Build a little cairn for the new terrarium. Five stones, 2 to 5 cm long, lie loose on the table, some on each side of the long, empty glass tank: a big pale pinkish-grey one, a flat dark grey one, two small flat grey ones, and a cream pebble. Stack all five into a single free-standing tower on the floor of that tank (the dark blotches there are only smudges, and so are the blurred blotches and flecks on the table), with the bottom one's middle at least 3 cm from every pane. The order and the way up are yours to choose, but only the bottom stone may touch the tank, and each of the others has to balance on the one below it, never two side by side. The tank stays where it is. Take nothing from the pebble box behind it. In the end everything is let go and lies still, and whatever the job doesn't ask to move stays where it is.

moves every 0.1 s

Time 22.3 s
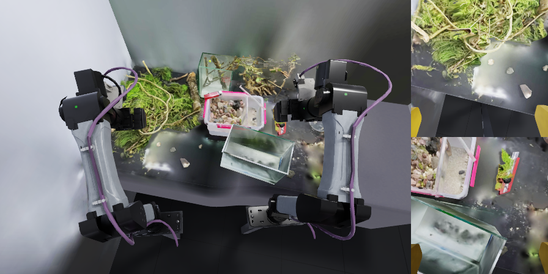C561 R568650353495589545600502507093 L432649345498589545600499507093

R504505496498508500460 L505511502498505500460
R508510493496515500460 L510521504496510500460
R511514490494521500476 L516532507495516500460
R513514487494525500495 L521534510496520501480
R510509489496521500500 L518526511498518501490
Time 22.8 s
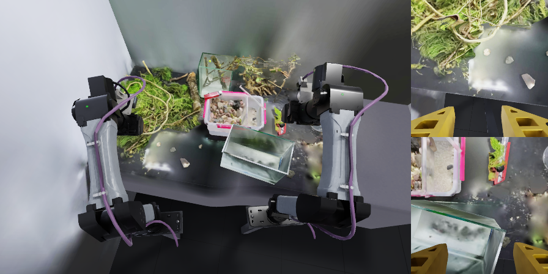C561 R571654351502592540599502490050 L436661345503593536600499495035

R509509487496521500500 L519525513499519500500
R509510486495522500500 L519527514499520500500
R508509486495519500500 L519526512499519499500
R509510484495520500500 L520529512498520499500
R510512482494522501500 L522530513498521500500
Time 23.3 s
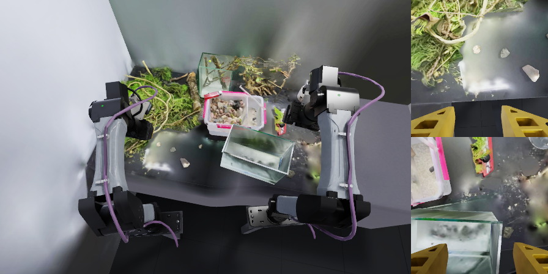C561 R574658349509594534595503468050 L441673347508595530597500475035

R508511482494519501500 L520525511498519500500
R509511481494521501500 L521528511498519500500
R510512480493522501500 L521530511498520500500
R510511480493520501500 L520527509498518500500
R510512479492521502500 L520530510497519500500
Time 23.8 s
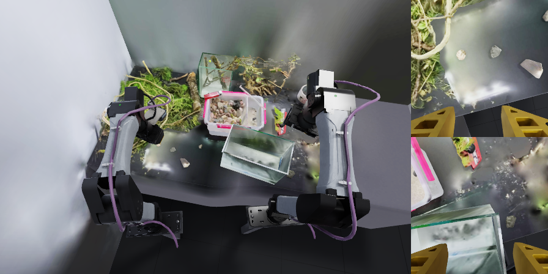C561 R575661347512595528587504451050 L447684350511597522590500456035

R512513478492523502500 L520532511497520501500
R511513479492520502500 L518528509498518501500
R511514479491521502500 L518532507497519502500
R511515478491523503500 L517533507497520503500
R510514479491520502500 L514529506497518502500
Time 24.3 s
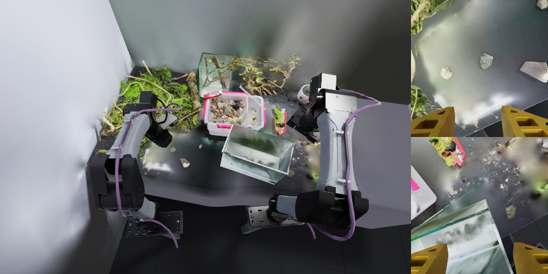C561 R579665343514597522572505431050 L455698353513598513577499436035

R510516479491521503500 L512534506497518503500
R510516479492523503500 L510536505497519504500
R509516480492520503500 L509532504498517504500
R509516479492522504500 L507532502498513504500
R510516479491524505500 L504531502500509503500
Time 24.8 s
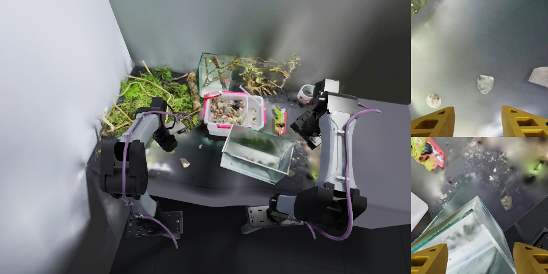C561 R583670339514598515554505416050 L458711354511599508565499424035

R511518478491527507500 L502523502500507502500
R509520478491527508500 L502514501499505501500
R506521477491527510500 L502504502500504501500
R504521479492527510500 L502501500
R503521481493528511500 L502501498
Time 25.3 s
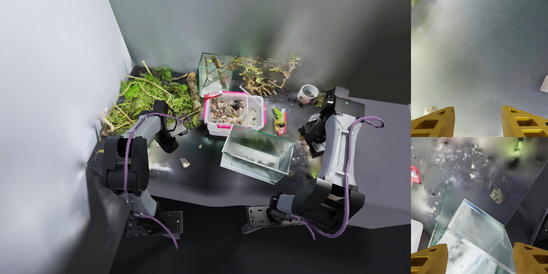C561 R588676334509599506524503403050 L458715355511599508563500422035

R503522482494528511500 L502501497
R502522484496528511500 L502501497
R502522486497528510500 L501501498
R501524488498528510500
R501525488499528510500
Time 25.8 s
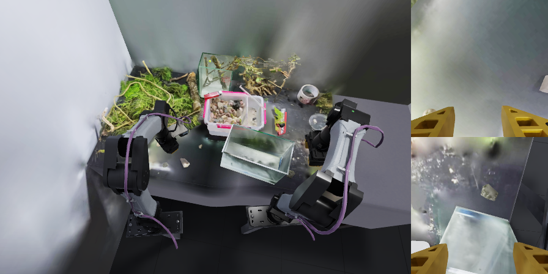C561 R591684329500600502490502400050 L458716355510599508561500421035

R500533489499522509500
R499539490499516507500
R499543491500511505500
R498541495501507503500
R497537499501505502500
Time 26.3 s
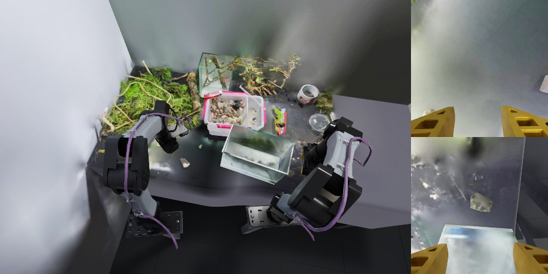C561 R591700325494600501475499403050 L458716355510599508561500421035

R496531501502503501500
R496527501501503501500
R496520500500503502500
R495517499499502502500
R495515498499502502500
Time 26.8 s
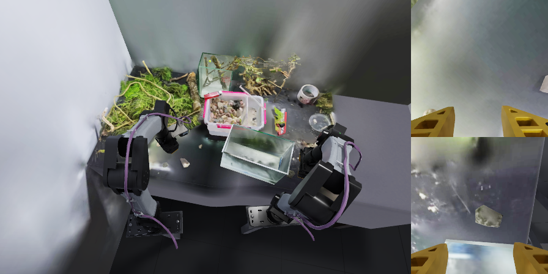C561 R592709326496600504473503404050 L459715355510599508561500421035

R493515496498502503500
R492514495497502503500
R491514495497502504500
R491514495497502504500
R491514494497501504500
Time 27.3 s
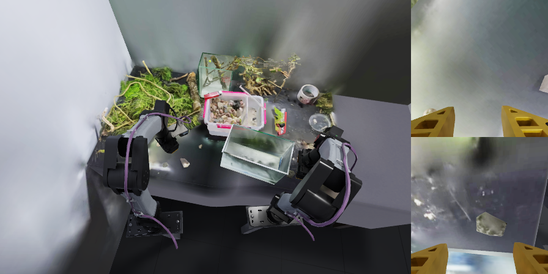C561 R592713326496600505472503404050 L458715355510599508561500421035

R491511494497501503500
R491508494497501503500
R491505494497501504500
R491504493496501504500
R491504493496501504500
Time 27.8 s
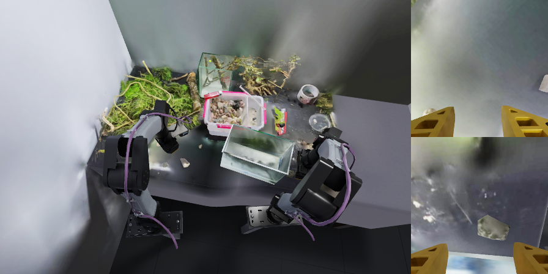C561 R592714327496600505473504404050 L458715355510599508561500421035

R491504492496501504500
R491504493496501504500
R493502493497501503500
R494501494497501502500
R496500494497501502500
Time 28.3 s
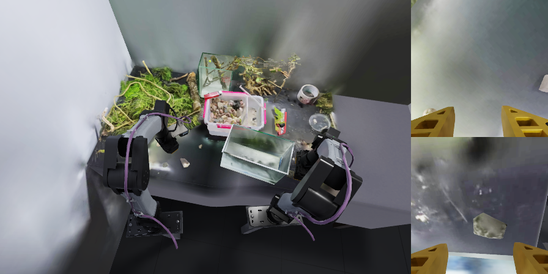C561 R591715326494600504471502404050 L458715355510599508561500421035

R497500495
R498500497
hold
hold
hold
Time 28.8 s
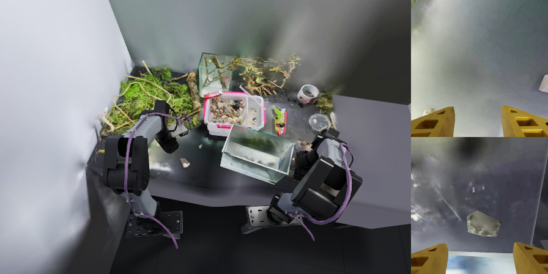C561 R590715325493600502471500404050 L458715355510599508561500421035

hold
L496498489500499500500
L492496478500498500500
L489497468500497500500
L487496464501497500500
L486495469501496500500
L488497474501497500500
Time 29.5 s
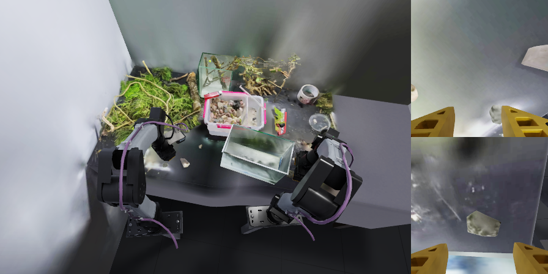C561 R590715325493600502471499404050 L456714345510599508563500422035

L492499482
L493501482
L493502484
L492501483
L493500485
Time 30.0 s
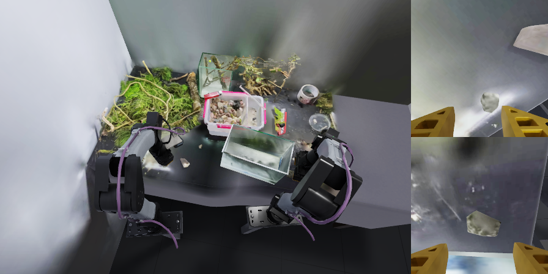C561 R590715325493600502471499404050 L454715341510599507564499423035

L493500486
L494501486501499500500
L494502486
L495501488
L495501491
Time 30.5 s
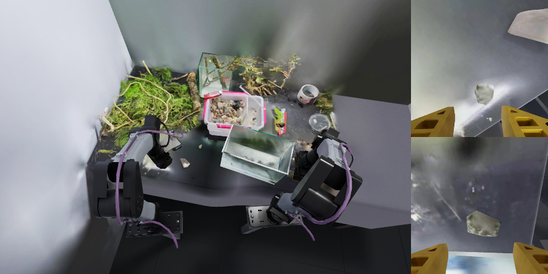C561 R590715325493600502471499404050 L452715338509599507564499423035

L496500494
L497500494
L497500494
L497500494
L497500496
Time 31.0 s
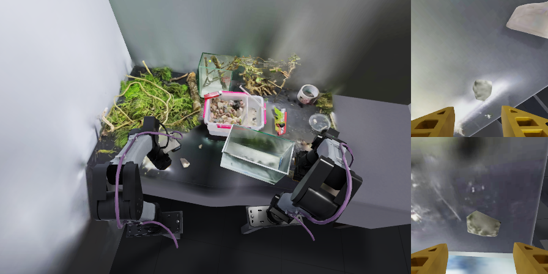C561 R590715325493600502471499404050 L452715336509599507565499424035

L498500499
hold
hold
hold
R499507499 L502507500501502499500
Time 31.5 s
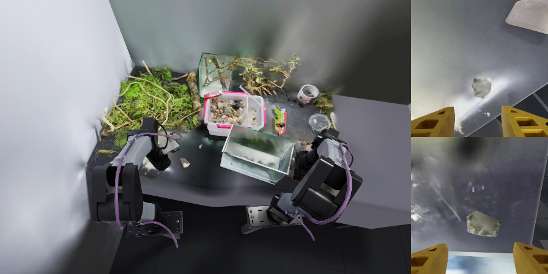C561 R590715325493600502471499404050 L451715336509599507564499423035

R497512499 L503513500501504499500
R497513499 L503512501501504499500
R498513501 L503511504502503499500
R501512503503500498500 L504512506502503499500
R501512503503500499500 L504513505
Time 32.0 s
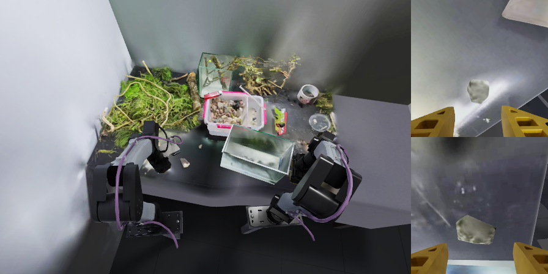C561 R588719323492600500472498404050 L451719335509599508562500422035

R501512503 L504513504
R502509505 L504511504
R502509505503500499500 L505512504
R502509505 L505512504
R501510504 L505513503
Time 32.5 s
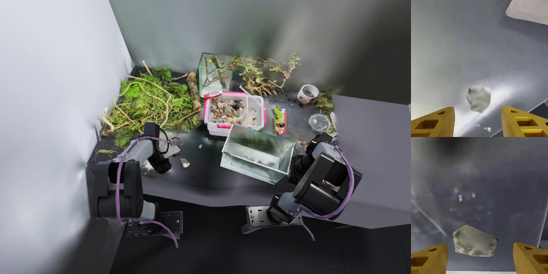C561 R588723323492600500472498404050 L451722335509599508562501421035

R501507504 L504510503
R501504504 L504507503
R501502504 L504506503
R501502504 L504505502
R500502503502501499495 L504505501499501499495
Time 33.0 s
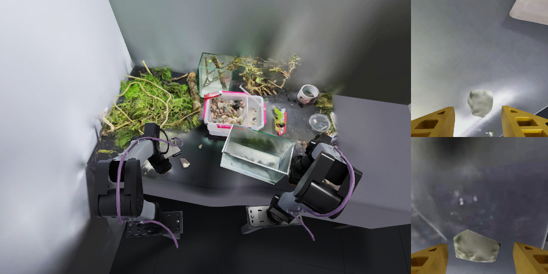C561 R588724324492600501472499404048 L451723335509599508562501421034

R500502503502501499495 L504505501498501499495
R500501502501500500494 L504504501499501499494
R501500502501500500494 L504502501500501499494
R501500502501500500494 L504500502501501499494
R501500501501500499494 L503500501500501499494
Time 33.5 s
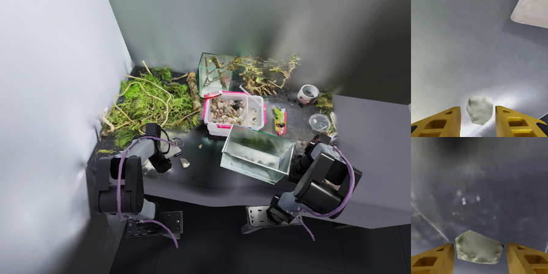C561 R588724324492600502471500404038 L452724336510599508561500421024

R501500500500500500494 L502500500500500499494
R501500500500500500494 L501500500500500499494
R501500500500500500495 L501500500500500499494
R500500500500500500495 L500500500500500500495
R500500500500500500507 L500500500500500500495
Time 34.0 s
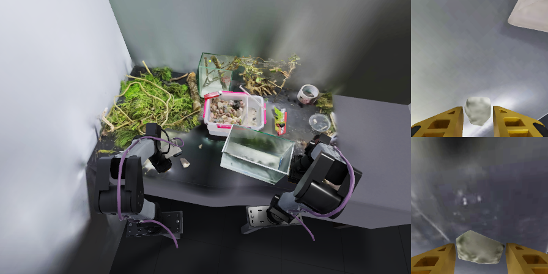C561 R588724324493600502471500404037 L452724336510599508561500420021

L500500500500500500507
hold
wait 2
L501486501500502500500
L503472501500504500500
L516456506500509500500
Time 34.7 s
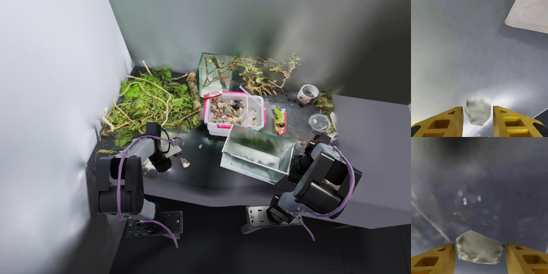C561 R588724324493600502471500404037 L453722336510599507559500419021

L528444510501513500500
L541443511500516500500
L547449507498517501500
L549455505496516501500
L549460505495514502500
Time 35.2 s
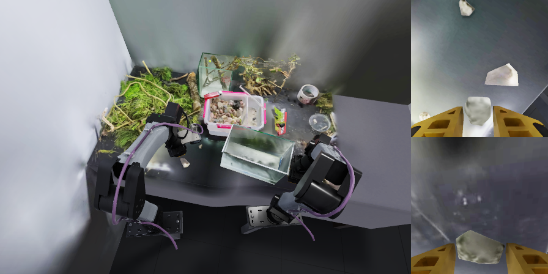C561 R588724324493600502471500404037 L471703344514598512538506408021

L547464506494513502500
L547464507495513503500
L546463509495513503500
L546463509496514503500
L540469504495512504500
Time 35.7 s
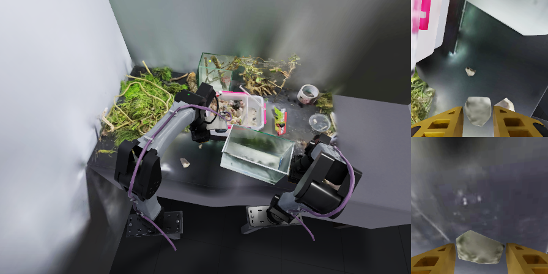C561 R588724324493600502471500404037 L498687353517598509514506401021

L534474499495511504500
L529479495495511505500
L515486493495507504500
L517489491496508504500
L522490488497509504500
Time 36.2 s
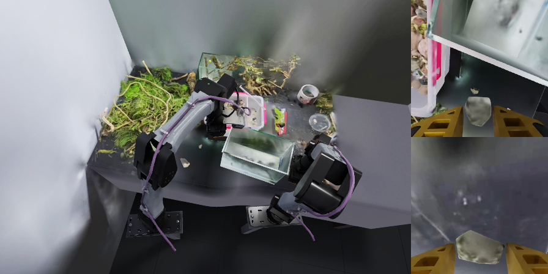C561 R588724324493600502471500404037 L511680354517598505501505400021

L534488489498512503500
L524492490498509503500
L520500487498508504500
L520507484497508504500
L529509484498510503500
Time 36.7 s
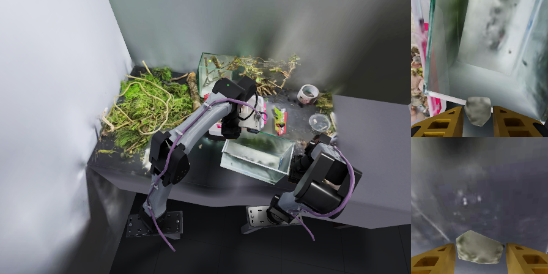C561 R588724324493600502471500404037 L525680349517599502488504401021

L523506488499509503500
L519513490500509503500
L517519492500509502500
L522526492500510502500
L519525494500509502500
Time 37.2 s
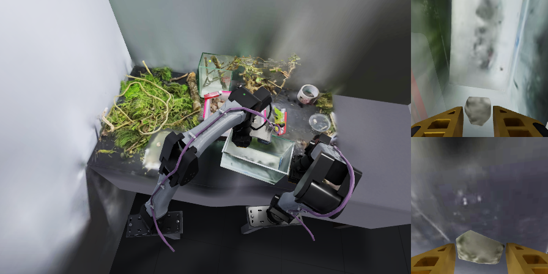C561 R588724324493600502471500404037 L534686343515599499475503403021

L519531496501508501500
L517534498501507500500
L519538499502508500500
L517528501502506499500
L515528502502504499500
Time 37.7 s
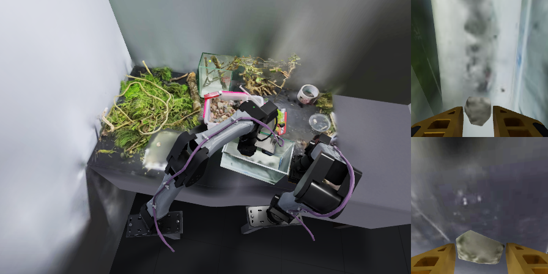C561 R588724324493600502471500404037 L540698340513599497467502406021

L511526503502502499500
L509527502
L509526501
L508520501
L506517502
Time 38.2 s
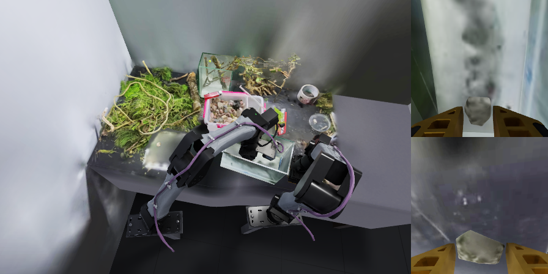C561 R588724324493600502471500404037 L543706340514599497465503406021

L504515502
L503515502
L503515501
L503515501
L502515500
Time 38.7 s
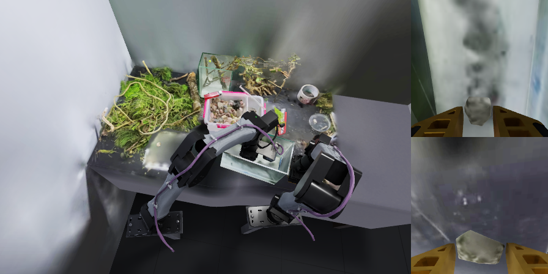C561 R588724324493600502471500404037 L544710340515599498465504406021

L501514501
L501511501
L500508501
L500507500
L499506500
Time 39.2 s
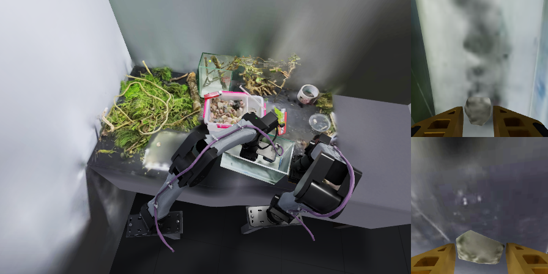C561 R588724324493600502471500404037 L544711340515599498465504407021

L499506500
L499506500
L499505500
L499502501
hold
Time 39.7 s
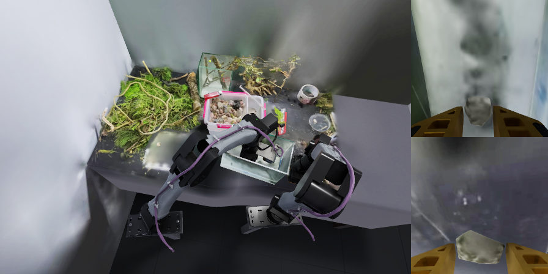C561 R588725324493600502471500404037 L544713340514599498465503406021

hold
hold
hold
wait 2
L503507500
L506513500501501499500
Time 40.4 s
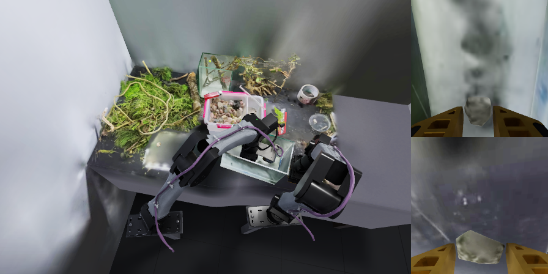C561 R588725324493600502471500404037 L545714340514599498465503406021

L507514500
L506515499
L506513499
L506512499
L505511499
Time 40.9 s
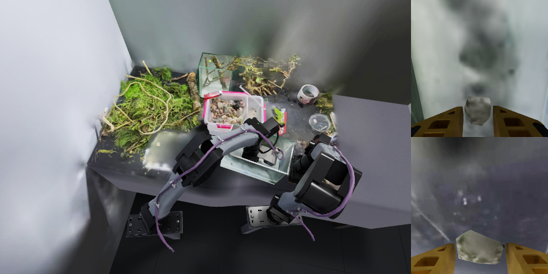C561 R588725324493600502471500404037 L547719339515599498465504407021

L504509499
L503508498
L503509498
L503510498
L502508498
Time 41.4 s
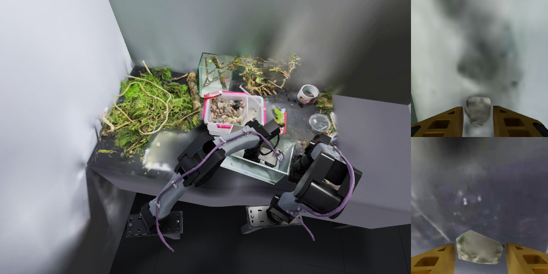C561 R588725324493600502471500404037 L548721339515599498465504407021

L501505499
L500502499
hold
L499502499501500500514
L499502499501500500511
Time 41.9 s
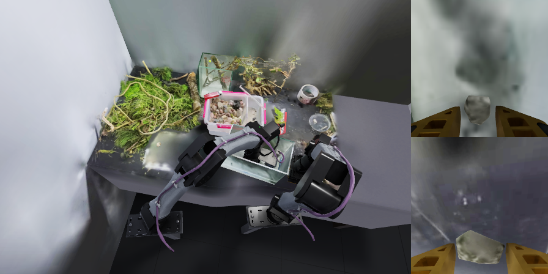C561 R588725324493600502471500404037 L548723339515599499465504407029

L500500499501500500506
L501497501
L501497501
L501497501
L501497501
L501497501
L501497501
L501497501
L501498501
L501498501
L501498501
L501498501
L501498500
L501498500
L501498501
L501498501
L501498501
R505488499500494500500 L501489501
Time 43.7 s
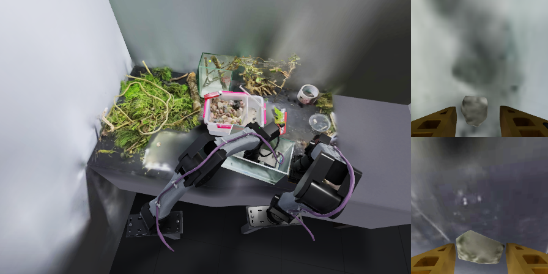C561 R588725324493600502471500404037 L548723338514599499465504407032

R510477497500487500500 L500481501
R511470497500480500500 L498467501
R510467498501475499500 L497452502
R504475496500479500500 L497451503
R501477494499478500500 L492446502
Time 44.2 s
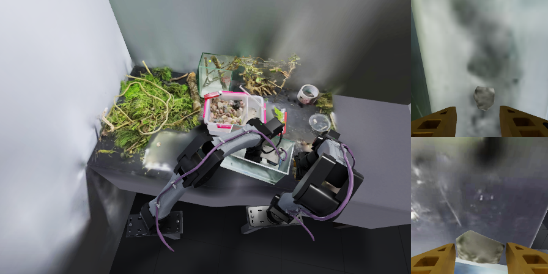C561 R591717325492600502491501400037 L550715340517599501465507407032

R502476494499478500500 L485446500
R503477496499480500500 L483454498497500502500
R504476497500480499500 L478452499497500502500
R503477495500480499500 L472450502497500502500
R503476494500479499500 L468446504497501502500
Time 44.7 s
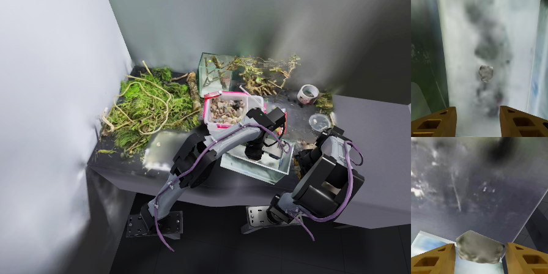C561 R591712325490600500513501401037 L547701341517598502466508406032

R504480495500485498500 L473456502497501502500
R504480496500485498500 L469458501497501502500
R504480495499484498500 L464461500496500502500
R504477496500481498500 L458457502496499502500
R504479496500484498500 L465461502497499501500
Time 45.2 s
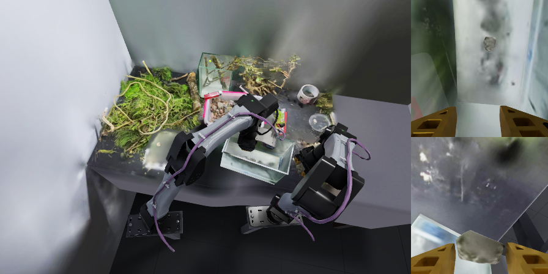C561 R591707325490600499530502405037 L539690346516599502469507405032

R504479495500484498500 L463463502497497500500
R503478494499483498500 L459468501496495500500
R504476495500481497500 L453469503495492500500
R504479495500485497500 L460475500495494500500
R503479495500484497500 L458484497494494500500
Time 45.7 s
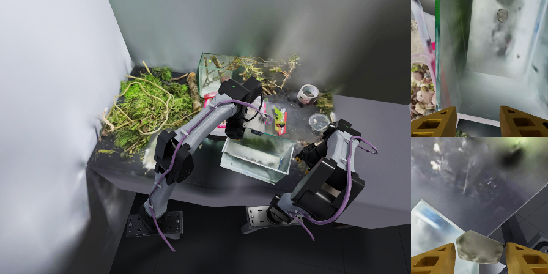C561 R592702324491600497546502411037 L526680352517598506480510403032

R502478495500483498500 L456491494493493500500
R502476496500481498500 L451494495493491499500
R502479496500484498500 L462491498496493498500
R501479495500483498500 L465489497497493496500
R501479494500482498500 L465491493498493495500
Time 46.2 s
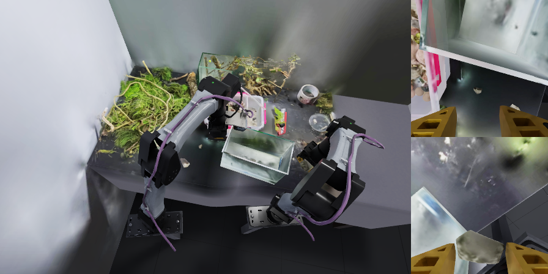C561 R592698324491600496560502420037 L510680353514599504492505400032

R501476495500480497500 L459493491497491495500
R501479496500484497500 L468491494498493495500
R500479496500484497500 L470491494499493495500
R498478496500482498500 L469494490499492495500
R498476496500480498500 L462496485498491495500
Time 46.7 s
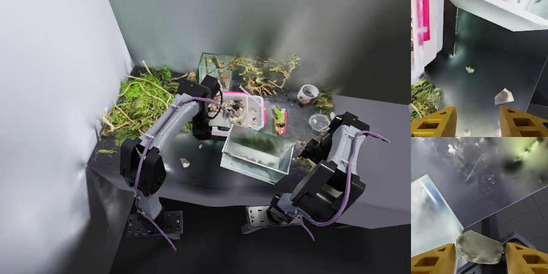C561 R593693324492600495573502432037 L495681351514599504505504400032

R498479496500483498500 L470492490499492495500
R497480496500483498500 L471491490499492494500
R496479496501482497500 L470494489499492494500
R495476497501480497500 L462497485498490494500
R496479497502484497500 L471495488498493495500
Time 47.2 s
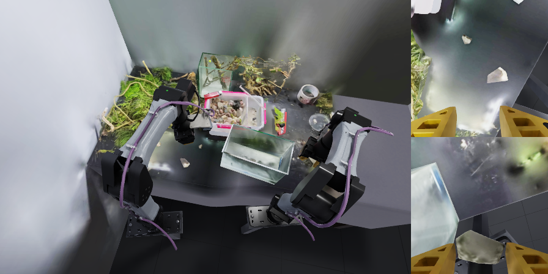C561 R591688325494600495584502446037 L479681348514599506521503402032

R495480496502483497500 L473494488499494494500
R494480496502482496500 L471496487499494494500
R493478498503480496500 L463497484498492494500
R495480498503484496500 L472495487499494495500
R494482498503484496500 L474494487499495495500
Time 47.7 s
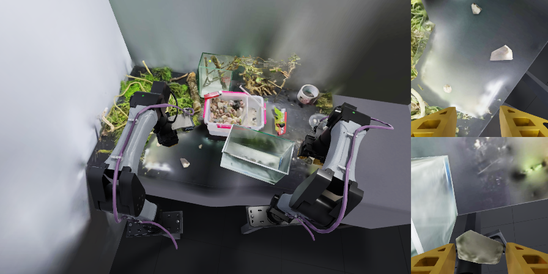C561 R589684326496600496592502461037 L465681346515598510534504406032

R492483498503483496500 L472496485499495494500
R490481499503481495500 L464497483498493494500
R493483499503485496500 L473496485499495495500
R492484499504484496500 L476496485499496494500
R490485499504483496500 L474497483498495494500
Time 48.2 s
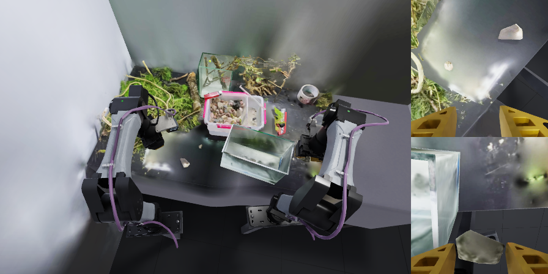C561 R585682327499600498598501478037 L451681344515598513546504411032

R488485500504481495500 L469498482498493494500
R485486501504478495500 L468497481498493494500
R483487502504475495500 L472497480498495493500
R481489503503472496500 L485496483498498493500
R481491503502472496500 L499497485498501494500
